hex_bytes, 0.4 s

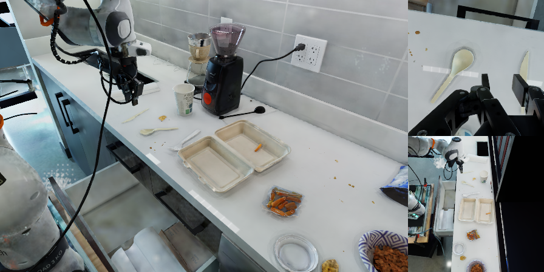R -261 451 849, -2 100 1, -78 -2 63, 35. Camera 576, 0 58 81, 100 0 0

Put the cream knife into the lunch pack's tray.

6779688D28248137849A3
